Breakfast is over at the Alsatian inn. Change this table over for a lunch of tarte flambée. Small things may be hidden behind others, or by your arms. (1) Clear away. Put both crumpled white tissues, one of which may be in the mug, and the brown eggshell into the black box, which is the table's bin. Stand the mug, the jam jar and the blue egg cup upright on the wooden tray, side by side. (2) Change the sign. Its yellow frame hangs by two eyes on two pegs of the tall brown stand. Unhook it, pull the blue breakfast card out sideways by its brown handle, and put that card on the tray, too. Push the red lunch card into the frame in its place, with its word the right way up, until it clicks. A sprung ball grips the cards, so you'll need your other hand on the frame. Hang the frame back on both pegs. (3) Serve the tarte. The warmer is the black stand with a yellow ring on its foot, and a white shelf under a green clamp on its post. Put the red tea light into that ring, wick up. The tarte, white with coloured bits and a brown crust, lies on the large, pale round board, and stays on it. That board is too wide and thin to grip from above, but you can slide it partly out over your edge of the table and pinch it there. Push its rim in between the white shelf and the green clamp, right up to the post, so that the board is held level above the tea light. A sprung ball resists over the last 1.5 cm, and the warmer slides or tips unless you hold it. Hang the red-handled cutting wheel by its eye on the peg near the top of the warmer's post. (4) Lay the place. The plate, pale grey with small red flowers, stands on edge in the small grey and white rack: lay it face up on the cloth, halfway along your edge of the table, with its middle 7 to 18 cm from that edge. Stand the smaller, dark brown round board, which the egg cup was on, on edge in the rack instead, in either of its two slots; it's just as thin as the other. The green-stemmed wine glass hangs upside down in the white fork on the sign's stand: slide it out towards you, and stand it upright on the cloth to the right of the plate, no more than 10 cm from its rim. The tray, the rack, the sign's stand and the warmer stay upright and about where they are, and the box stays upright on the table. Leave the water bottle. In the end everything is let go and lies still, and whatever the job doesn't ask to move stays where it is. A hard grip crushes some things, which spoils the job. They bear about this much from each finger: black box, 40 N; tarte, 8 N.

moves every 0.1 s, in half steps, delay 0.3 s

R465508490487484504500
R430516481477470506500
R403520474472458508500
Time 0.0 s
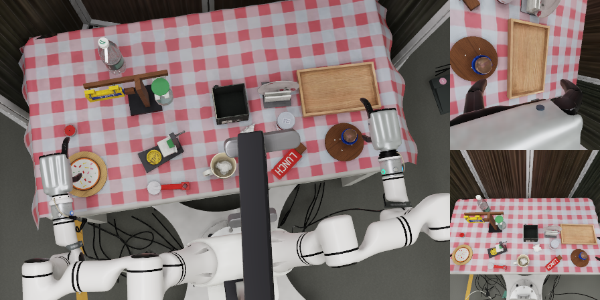C580 R596897347473583548484447583103e625832270 L385900317517581556478448582103e387834235

R389524472468452509500
R385528471474454508500
R385530473482458509500
R381534471486460510500
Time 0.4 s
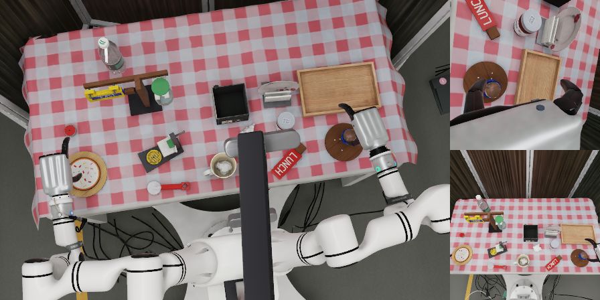C580 R577901342456587520464462585103e623827277 L385900317517581556478448582103e387834235

R379532472489460508500
R379532470487460504500
R379534470488460500500
R379534470490462498500
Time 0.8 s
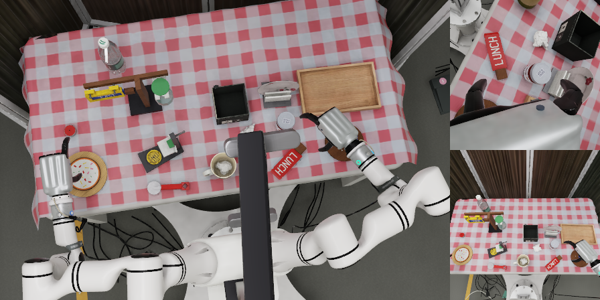C580 R556906337448586499445468577103e619828286 L385900317517581556478448582103e387834235

R380534468490462496500
R380536466491464494500
R382536469495468493500
R391532470495472493500
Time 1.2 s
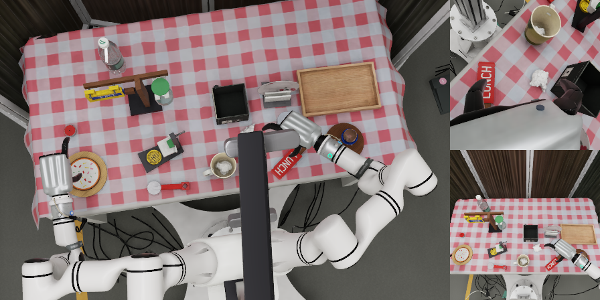C580 R529914330452584475424475559103e608833299 L385900317517581556478448582103e387834235

R401530472495474495500
R421524477497480495500
R434520481499484496500
R463510490498492498500
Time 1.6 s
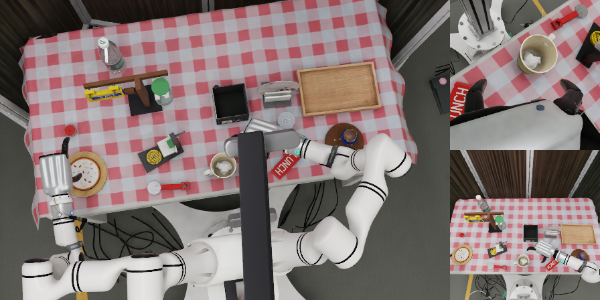C580 R509920325462585464413480545103e597838308 L385900317517581556478448582103e387834235

R486504498
hold
hold
hold
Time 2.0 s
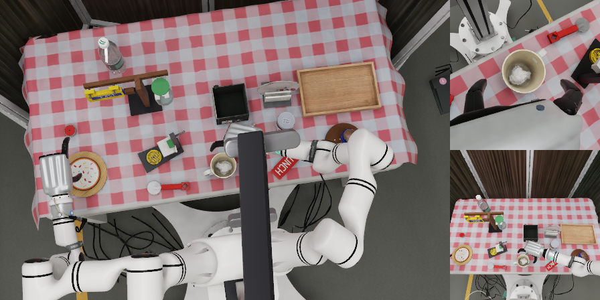C580 R499924322467585459409482537103e588841313 L385900317517581556478448582103e387834235

hold
R494514497
R491530492
R490536488
R492538489
R491532491
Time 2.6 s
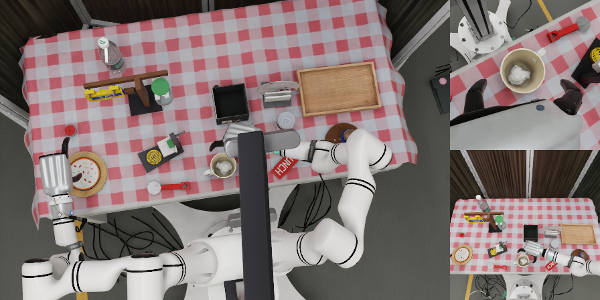C580 R497926321467585459409483537103e587843312 L385900317517581556478448582103e387834235

R493526491
R495518491
R497516491
R499510496
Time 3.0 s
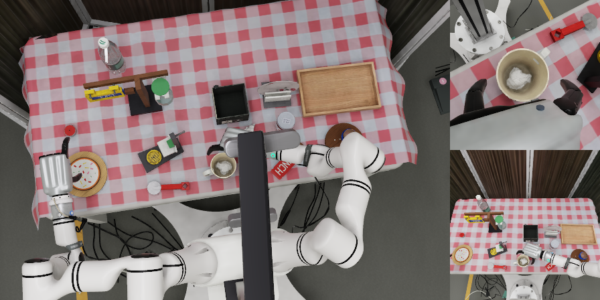C580 R496932320467585459409483537103e585848311 L385900317517581556478448582103e387834235

hold
hold
hold
hold
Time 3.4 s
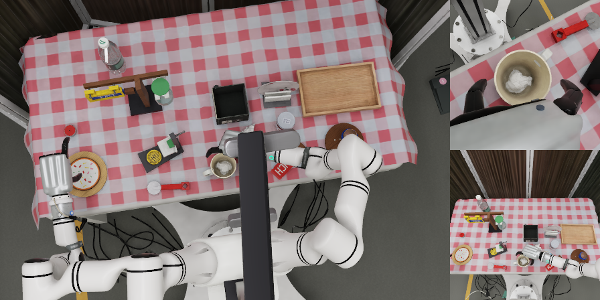C580 R495935319467585459409483537103e584851311 L385900317517581556478448582103e387834235

R500500500500498500460
R500500500500498500460
R500498500500500500460
R500498500500500500460
R500500500500500500460
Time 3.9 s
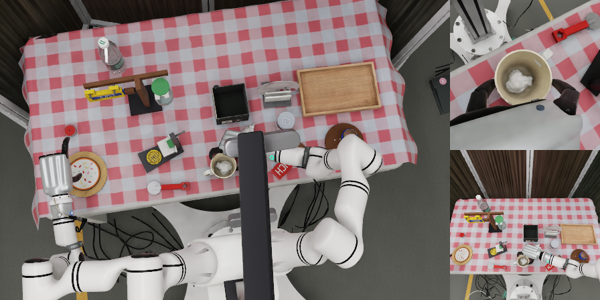C580 R495935319467585459409483537081e584851311 L385900317517581556478448582103e387834235

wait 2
R501464506504498501490
R500428510506496499490
R500404536526484502490
R503404557544470503490
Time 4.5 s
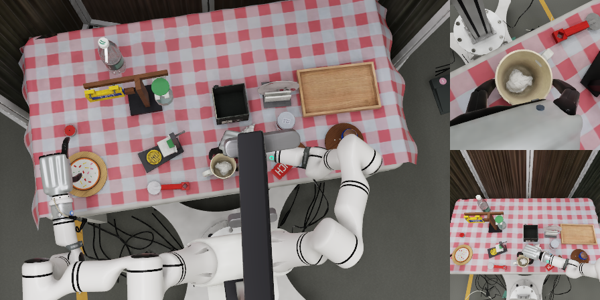C580 R496933318469586459408483535081e584848312 L385900317517581556478448582103e387834235

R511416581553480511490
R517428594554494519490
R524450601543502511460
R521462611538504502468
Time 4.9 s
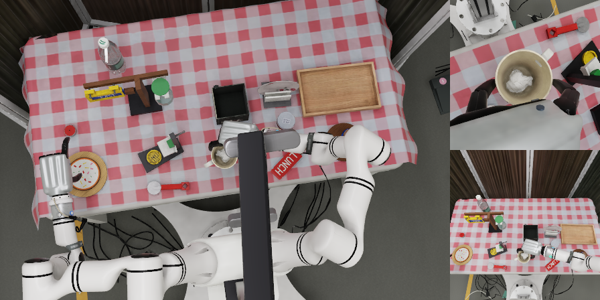C580 R496914329469593480405472516042e585836314 L385900317517581556478448582103e387834235

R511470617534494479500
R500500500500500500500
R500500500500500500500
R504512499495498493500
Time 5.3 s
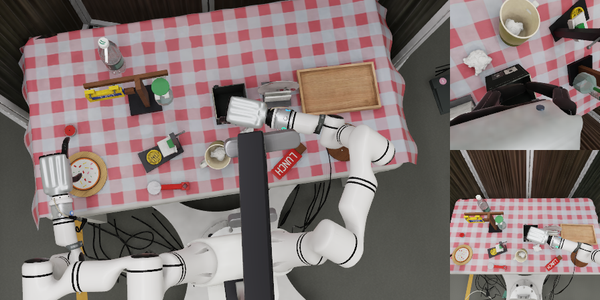C580 R500907347468595502406467509000e587834314 L385900317517581556478448582103e387834235

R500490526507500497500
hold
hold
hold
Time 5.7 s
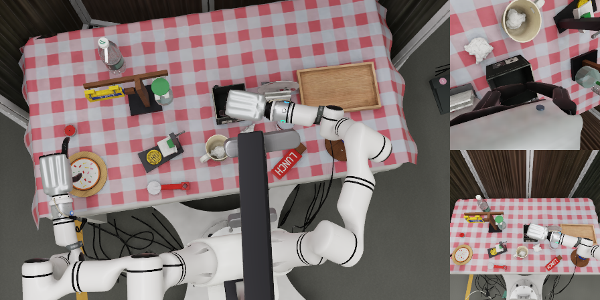C580 R500906350470595504405470507000e584832315 L385900317517581556478448582103e387834235

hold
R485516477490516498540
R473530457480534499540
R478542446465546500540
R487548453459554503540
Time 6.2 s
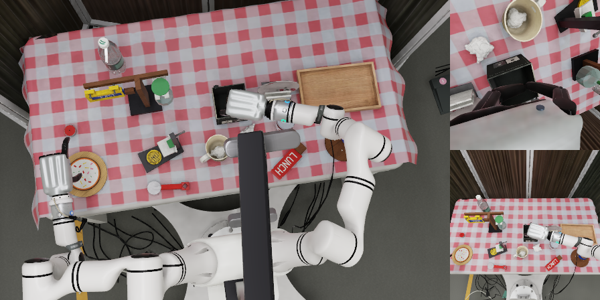C580 R499908350471595505405470512013e586833314 L385900317517581556478448582103e387834235

R492550452453552504540
R490546452446548507540
R490536462452540508527
R491530468457534505512
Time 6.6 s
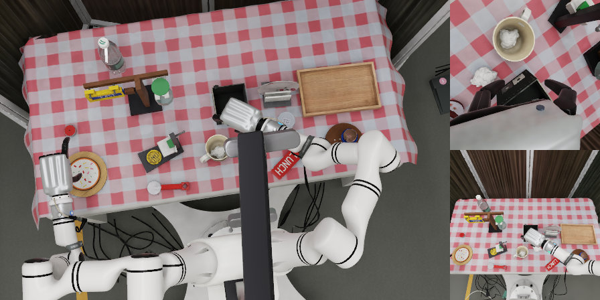C580 R497918341471595493417478551072e592841310 L385900317517581556478448582103e387834235

R494522477465528502505
R495516481473522502500
R498508489486510500500
R497502495
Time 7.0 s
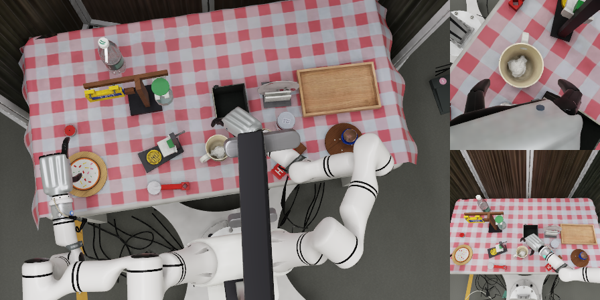C580 R495924335463589472434496575097e590846310 L385900317517581556478448582103e387834235

hold
hold
hold
R496512497502502500500
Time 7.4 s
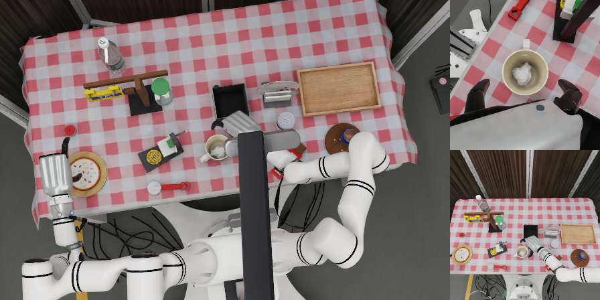C580 R495925334461587468438501578097e588847311 L385900317517581556478448582103e387834235

R491524492
R490534488
R489536490
R491532492
R491526492
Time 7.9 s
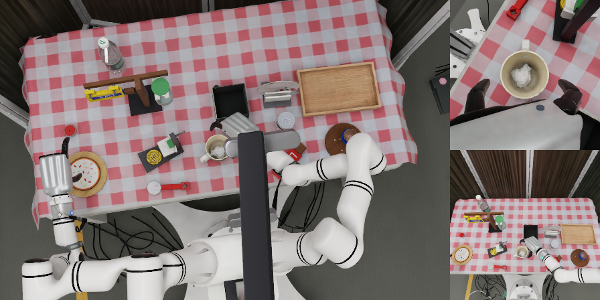C580 R494928333461587470438500578097e587849310 L385900317517581556478448582103e387834235

R495520495
R495516495
R498510498
R500504498
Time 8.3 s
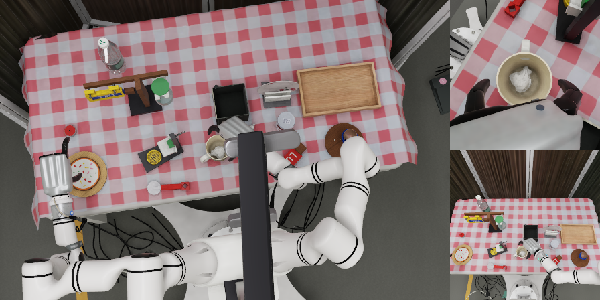C580 R492934332461587470438500578097e584854309 L385900317517581556478448582103e387834235

hold
hold
hold
R500502498500502502460
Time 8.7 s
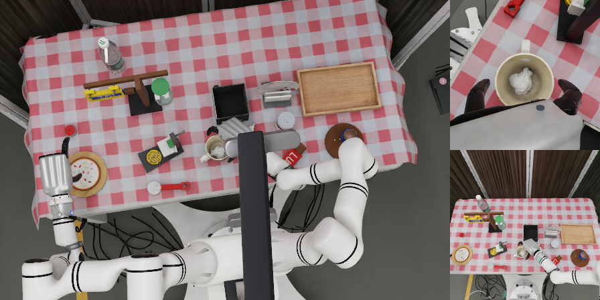C580 R491935331461587470438500578097e584856308 L385900317517581556478448582103e387834235

R500502498500502502460
R500502500498500500460
R500502500498500500460
R500502498500500500460
hold
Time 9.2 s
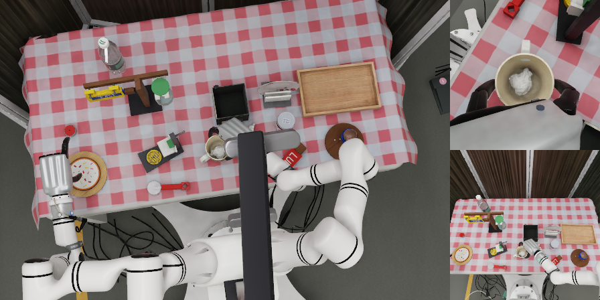C580 R491935331460586470439499579080e584857308 L385900317517581556478448582103e387834235

hold
hold
hold
R502482500
